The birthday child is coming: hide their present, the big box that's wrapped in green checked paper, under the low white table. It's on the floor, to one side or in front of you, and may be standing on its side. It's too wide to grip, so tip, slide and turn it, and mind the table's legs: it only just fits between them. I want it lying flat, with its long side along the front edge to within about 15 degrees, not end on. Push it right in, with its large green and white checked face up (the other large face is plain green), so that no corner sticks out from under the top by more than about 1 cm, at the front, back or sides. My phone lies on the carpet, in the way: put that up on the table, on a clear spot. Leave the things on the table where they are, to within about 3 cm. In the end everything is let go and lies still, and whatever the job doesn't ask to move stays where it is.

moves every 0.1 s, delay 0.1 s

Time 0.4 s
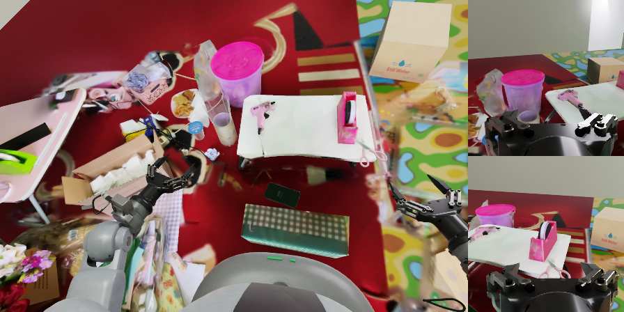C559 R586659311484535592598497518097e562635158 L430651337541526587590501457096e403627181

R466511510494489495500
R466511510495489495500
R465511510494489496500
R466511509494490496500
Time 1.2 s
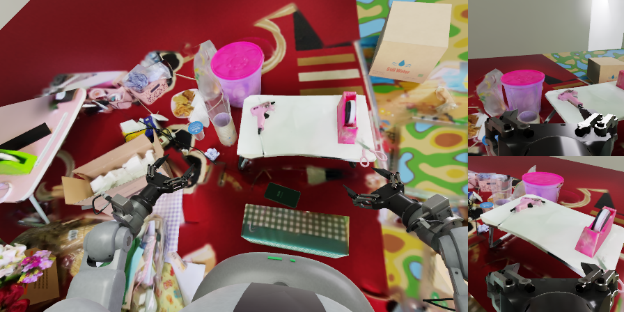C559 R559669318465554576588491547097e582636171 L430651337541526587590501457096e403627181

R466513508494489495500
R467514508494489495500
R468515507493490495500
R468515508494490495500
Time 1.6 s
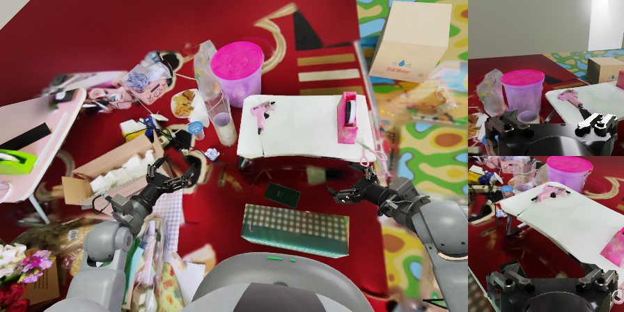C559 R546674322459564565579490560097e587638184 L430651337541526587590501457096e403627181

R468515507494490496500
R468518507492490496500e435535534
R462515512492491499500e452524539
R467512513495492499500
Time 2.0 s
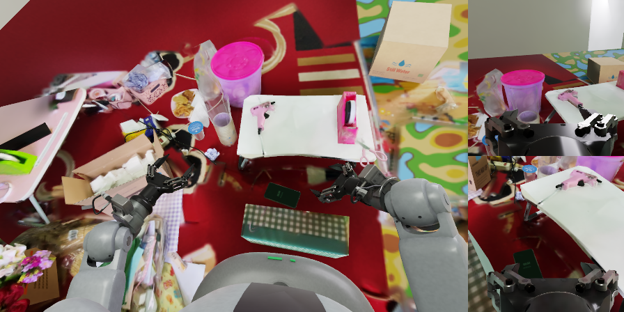C559 R534681325456573552568490573097e577646198 L430651337541526587590501457096e403627181

R473520508495492497500
R475527506494492496500
R478525505495493497500
R481527504496494498500e488502517
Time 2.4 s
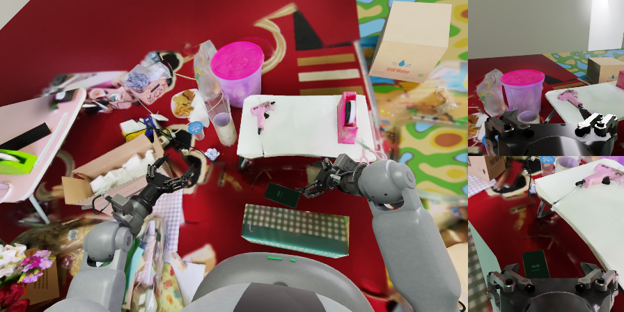C559 R524689329454578541559492580097e573648210 L430651337541526587590501457096e403627181

R482531504497495498500e485503514
R481530504497496499500
R485531504497496499500
R489533504497496498500
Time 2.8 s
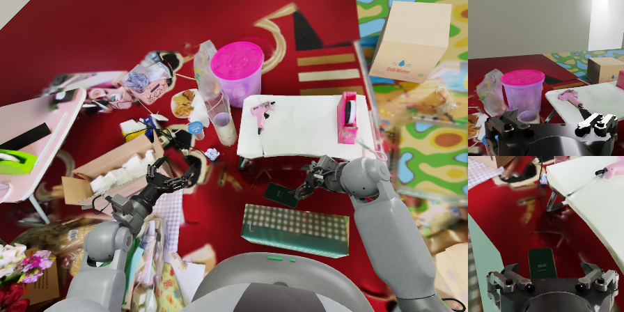C559 R517701331453581535553494585097e569648216 L430651337541526587590501457096e403627181

R490536503496496498500
R489536503497496498500
R489536503497496498500
R489534501497496499500
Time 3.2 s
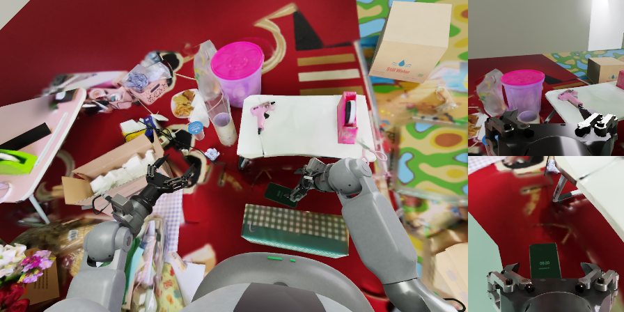C559 R514715332454584529548496588097e566648222 L430651337541526587590501457096e403627181

R493522502498497499500
R495519501498498499500e503497512
R494517503499498499500e504496513
R498519500498498498500
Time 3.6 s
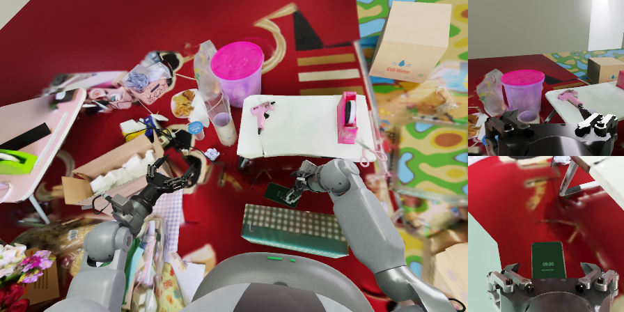C559 R510724334454585525545498590097e564648227 L430651337541526587590501457096e403627181

R499516499
R497511501499498500500
R495508501e503497509
R497507502
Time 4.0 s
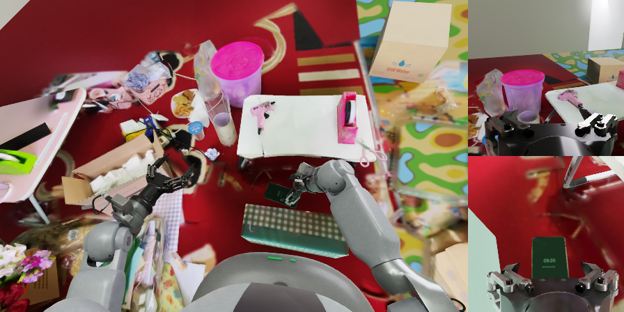C559 R509729334454586523542499591097e564647230 L430651337541526587590501457096e403627181

R500509500499499498500
R501509500
R498506501
R497504500e505497506
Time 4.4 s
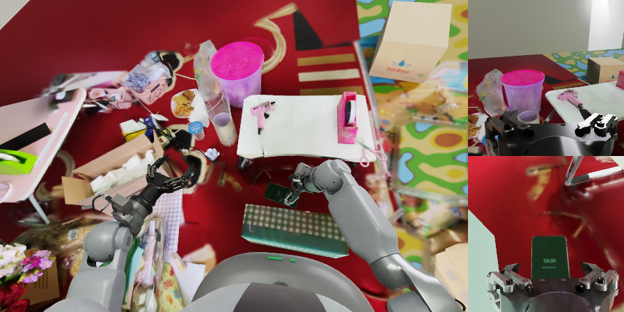C559 R509732334455587521542499591097e564646233 L430651337541526587590501457096e403627181

R498501500e506497505
R503501500
R503501500
R502501501
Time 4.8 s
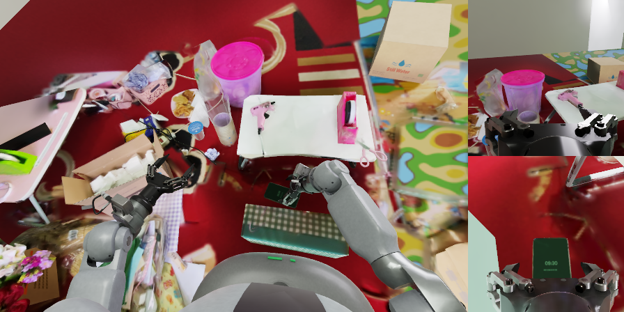C559 R508733334454586521541499591097e565646233 L430651337541526587590501457096e403627181

R502501501
R502500501
hold
hold
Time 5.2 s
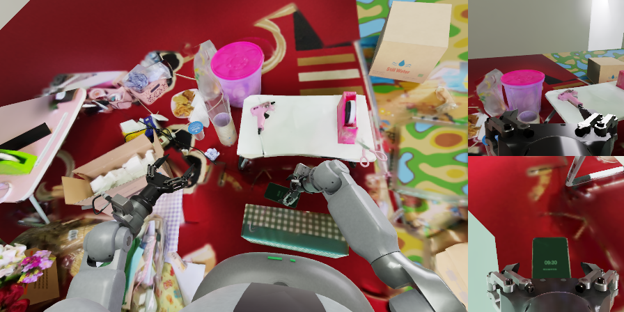C559 R508733334455587521541499591097e565646234 L430651337541526587590501457096e403627181

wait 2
R500514501
R499525503
R497522500
R496517500e500496511
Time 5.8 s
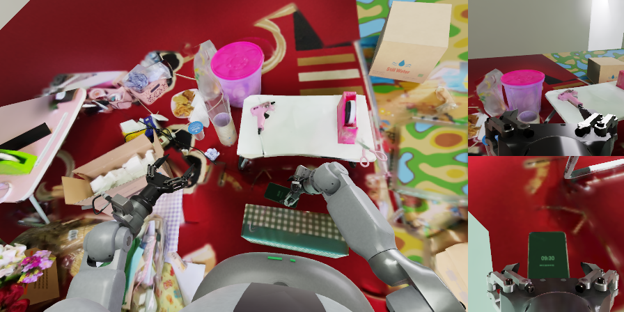C559 R509739335456587522542499591097e564645236 L430651337541526587590501457096e403627181

R496515501e502495511
R501516498
R501514497
R498507499
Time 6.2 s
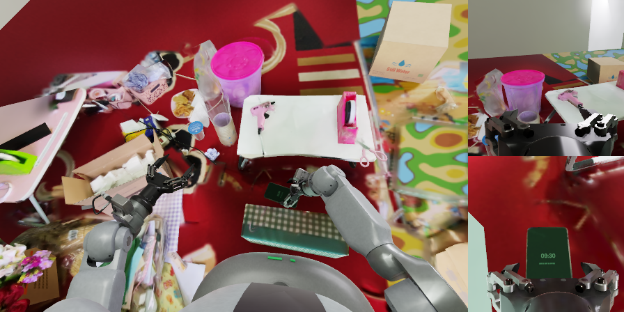C559 R509745335456587522542499591097e564644239 L430651337541526587590501457096e403627181

R495504500
R495505500e504496508
R496506500e505495509
R501506498
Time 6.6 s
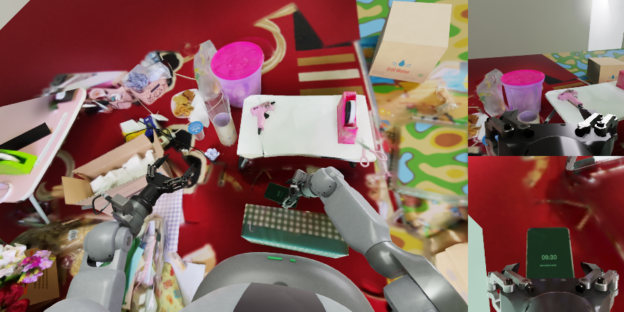C559 R508747335455586522542499591097e564643240 L430651337541526587590501457096e403627181

R501506498
R499506499
R498504500
R496501500e502497506
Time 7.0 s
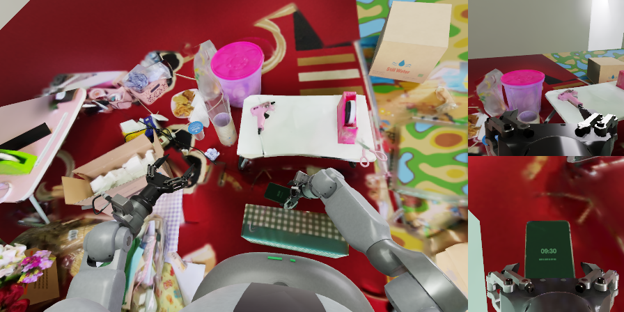C559 R509750335456587521542499591097e565643241 L430651337541526587590501457096e403627181

R496499501e503497505
hold
hold
hold
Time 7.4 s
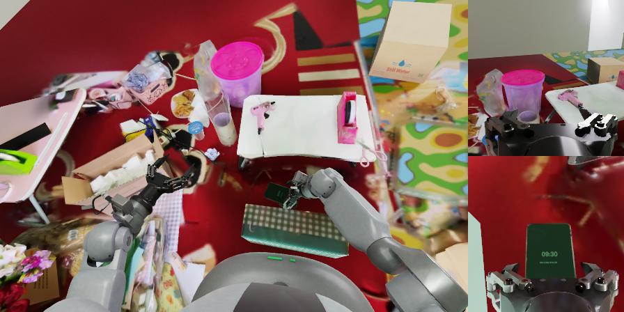C559 R508750335455587521541499591097e565642242 L430651337541526587590501457096e403627181

hold
hold
R499500500500499500460
R499500500500499500460
R499499500500500500460
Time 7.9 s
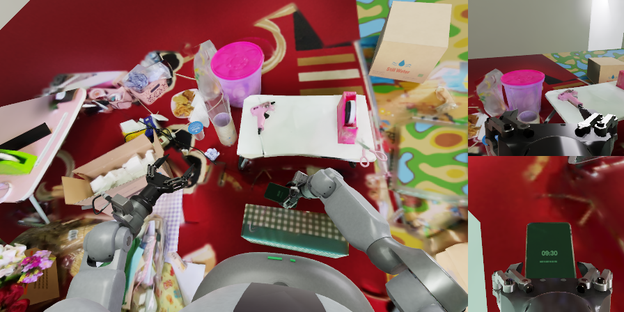C559 R508750335455587521541499591083e565642243 L430651337541526587590501457096e403627181

R499499500500500500460
R499499500500500500460
R499499500500500500460
hold
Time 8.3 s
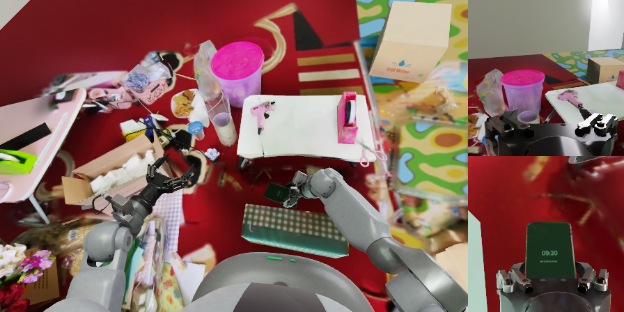C559 R508750335455587521541499591079e566642242 L430651337541526587590501457096e403627181

hold
R500493500
R500486500
R500474501
R501466501
R502455500
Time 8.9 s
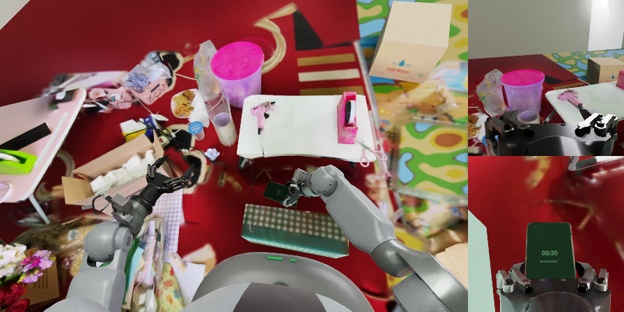C559 R508743334456587520541500591079e569642240 L430651337541526587590501457096e403627181

R503447499e529494491
R504442499e529492493
R506442497
R505442497
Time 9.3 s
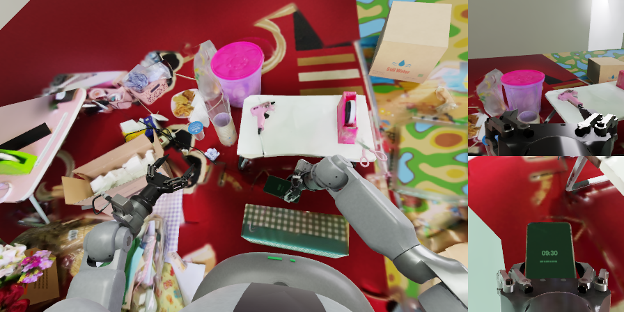C559 R509722332455587520541500591079e578641236 L430651337541526587590501457096e403627181

R505441498
R506442500
R499442504501502504490
R500449516502501504490
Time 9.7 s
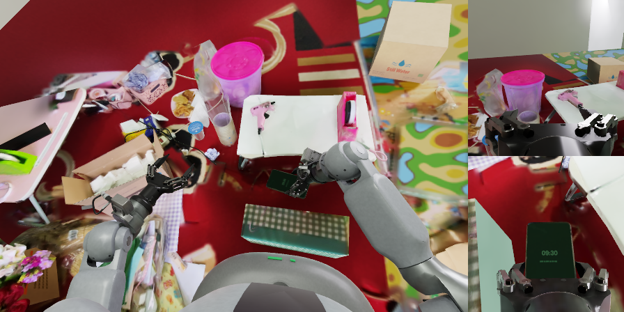C559 R513701329457588519540500592079e577643232 L430651337541526587590501457096e403627181

R507460524
R513477529
R514489533
R512495528
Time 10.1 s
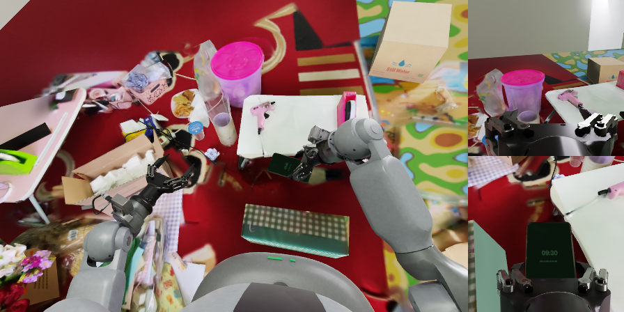C559 R516687339455587521540499591079e574641239 L430651337541526587590501457096e403627181

R511498528
R512500531e510482528
R513500535e512478530
R514503521
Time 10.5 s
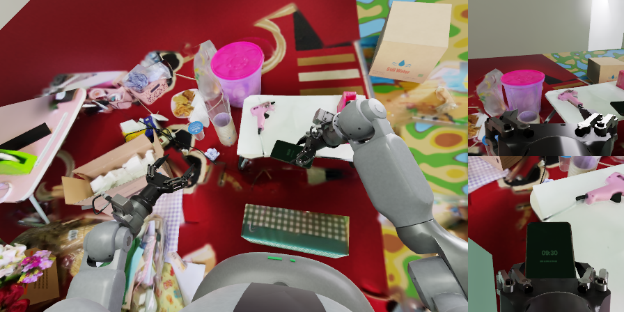C559 R520685352454586521540499592079e575636249 L430651337541526587590501457096e403627181

R513505520
R512503527
R514499535e502476530
R507500522e506481520
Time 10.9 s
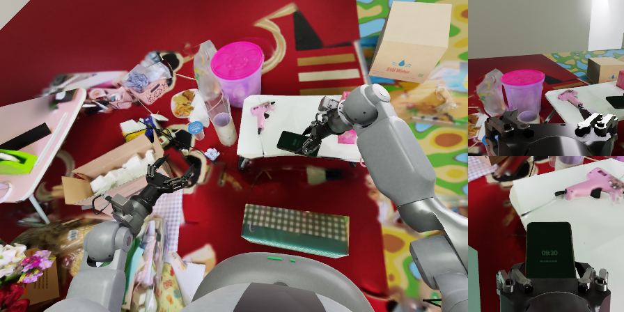C559 R526686362454586521540499591079e576630258 L430651337541526587590501457096e403627181

R512506520
R514508524
R511504527
R503502515e499483516
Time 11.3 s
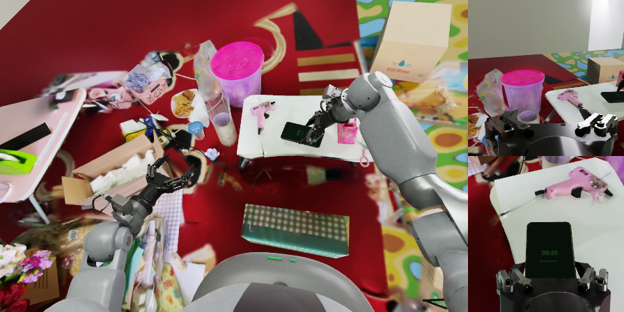C559 R531687372455587521540499592079e576622266 L430651337541526587590501457096e403627181

R501509507e502489509
R505517504
R505517504
R499511504
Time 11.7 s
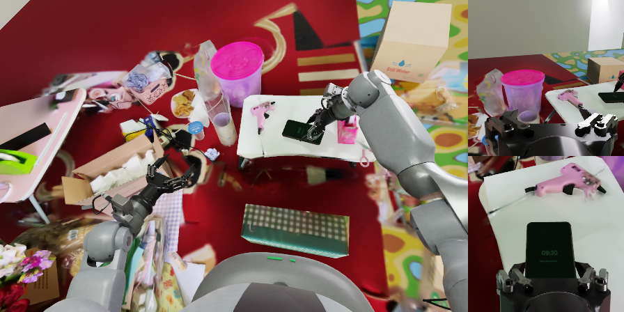C559 R532691375455587521541499591079e575618270 L430651337541526587590501457096e403627181

R498504503
R498503502
R499505502e504494503
R498507501e504494503
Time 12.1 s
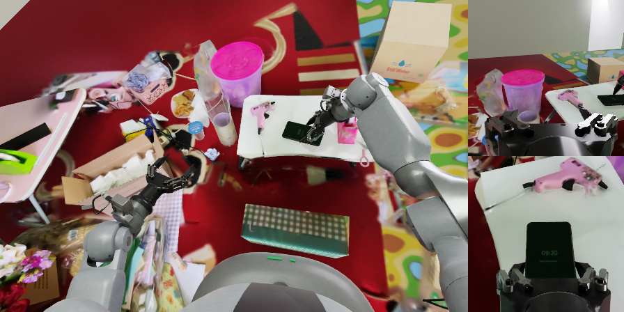C559 R531694376454586521541500591079e574617272 L430651337541526587590501457096e403627181

R504507500
R504507500
R502506501
R501503501
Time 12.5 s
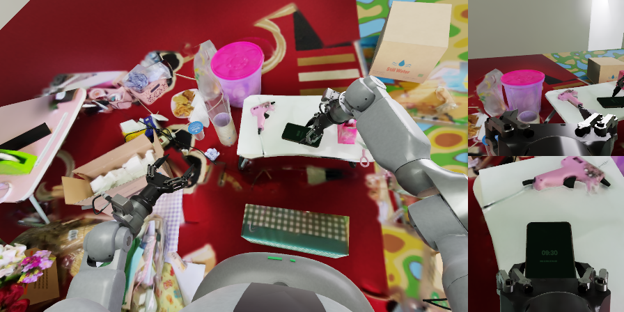C559 R532697376455587521541499591079e574616272 L430651337541526587590501457096e403627181

hold
hold
hold
R499501500500500500519
R499501500500500500519
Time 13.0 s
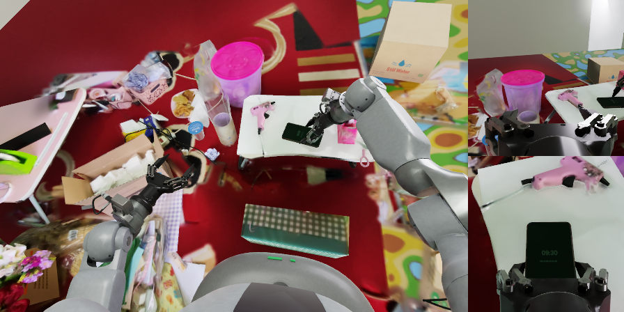C559 R532697377455587521541499591080e574616272 L430651337541526587590501457096e403627181

R499500500500500500516
R500500500500500500505
hold
hold
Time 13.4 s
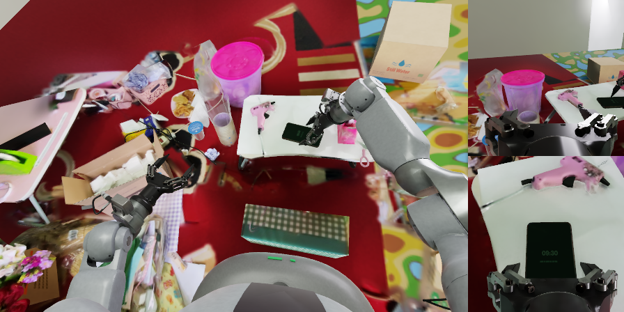C559 R532697377455587521541499591096e574616272 L430651337541526587590501457096e403626180

hold
R500486498 L508505491502504505494
R500472495 L516511483503509511494
R504473485503500499500 L520514478503511512490
R508482473506499498500 L519512480503510511493
R508493477504499498500 L513509486501506507495
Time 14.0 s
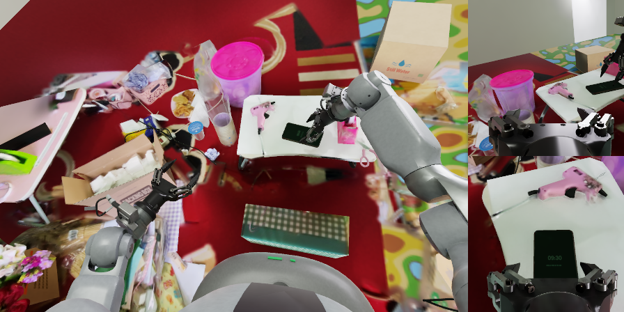C559 R531689372455586523541497591096e580619267 L435655331547529583583516447088e400623178

R509494479505499498491 L511506489501505506492
R508494472507499498491e527511465 L512507488503507507493
R510500463506499497493e529513458 L513508486503507507495
R508498477504499498500 L508506490501504505500
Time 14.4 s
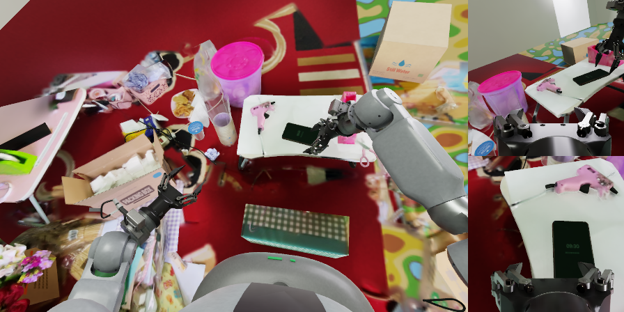C559 R533688361457586528539490591089e590625253 L440658326551531580576527441080e398619176

R506496479505498498493 L509506490501504505494
R508496472506499498493 L511506489502506507494
R510499463506499497495 L513509486502507508495
R508497478504499498500 L509505491501505505500
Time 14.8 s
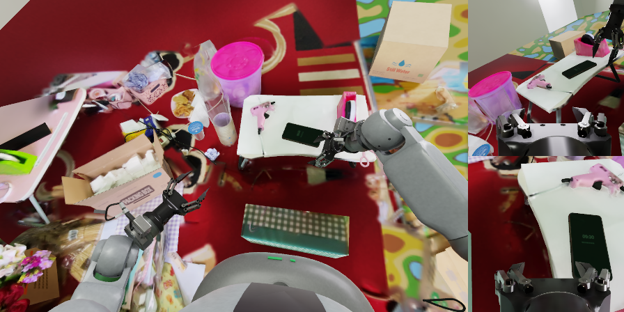C559 R535688349459585533537482591082e596628240 L444661321554534577568535436075e397617174

R507496479504499498494e506507472 L509505491501504504493
R508496472506499498494e507508461 L511506488502506507494
R507498462506498498495 L514508485502507508500
R507496479505499498500 L509504491502504504500
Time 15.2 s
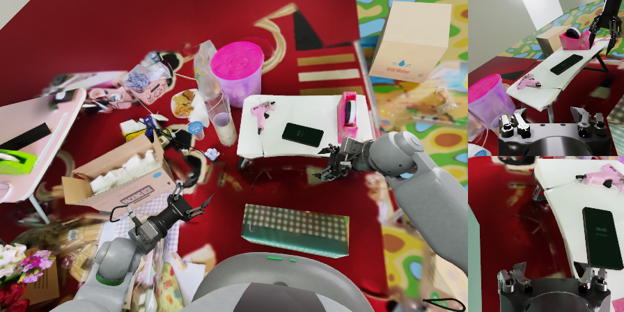C559 R537688338460583538535475590076e600631226 L448664317557538573560543432070e395615173

R507496479505499498493 L509504491501504504493
R507496472506499498494 L510508488502506507493
R509499463506498497500e507498453 L514508486503507508495
R507497478504499498500e500501469 L509505491501504505500
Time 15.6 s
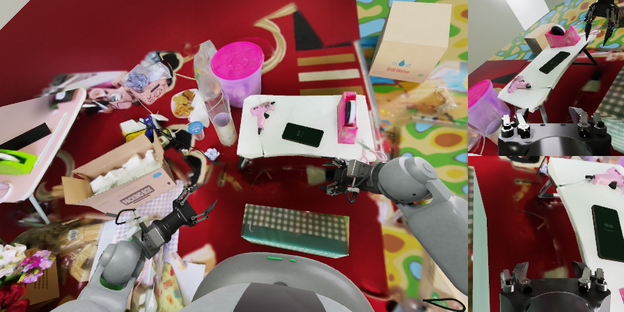C559 R540687327462581544533467589070e604630212 L452667312558541570550550429064e394612173

R505496479504500499493 L509503491501505504494
R507495473506499498493 L511506488502506507494
R508499463506498497495 L513509485502507508495
R507497478504499498500 L510504490501505504500
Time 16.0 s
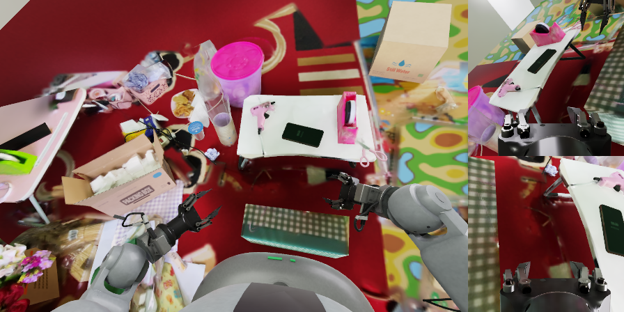C559 R542687316463579549531460586064e606628196 L456670308560545567539556427059e392611172

R506497477504499498493e501490470 L508505491502504504493
R508496472506499498494e501485459 L510508489503506507494
R507498463506498498500 L513510486502507508500
R507496480504499498500 L509504492501504504500
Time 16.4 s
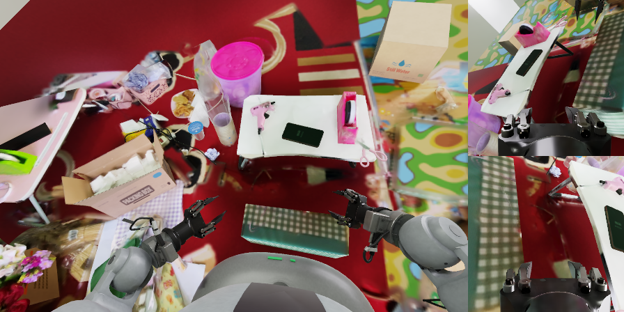C559 R544687304464576554529454584058e607622181 L459673304561548563528562426053e391609172

R506498478503499498493 L507508494501504504495
R508497472506499497493 L506515493502506507495
R508500463506498497495 L507517492502507508500
R505498479504498498500 L505510496501504504500
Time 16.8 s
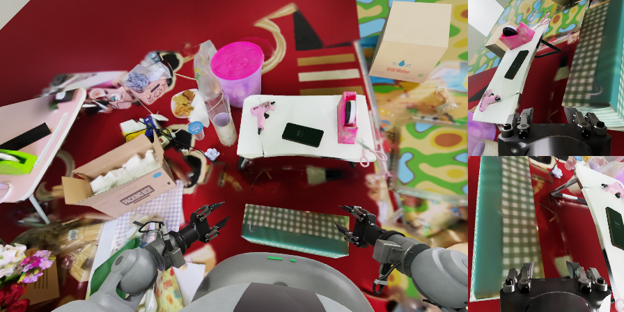C559 R546686293465572560527447580052e609612169 L462677300561552560516566426049e390609173

R511504482504498497500 L503515498502505505500
R518507481508498497500 L502524498503507508500
R519513475506498497500e498475477 L502525498502506507500
R520515483505499497500e496485484 L501520499501505506500
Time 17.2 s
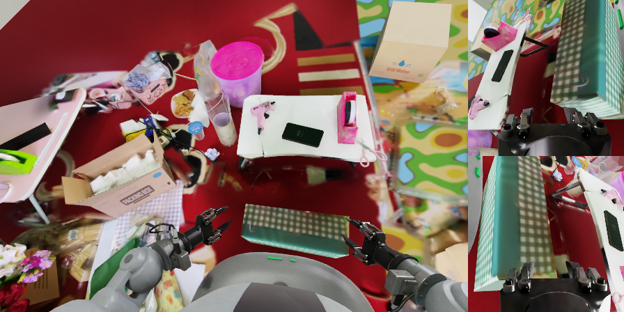C559 R550687285465568565522439576052e610602160 L463685299560556557504569428049e389611176

R517513491505500498500 L500516500501504505500
R515512494504500498500 L500513500501504503500
R512510495503500498500 L501511500501503503500
R510508496502500498500 L500509501501502503500
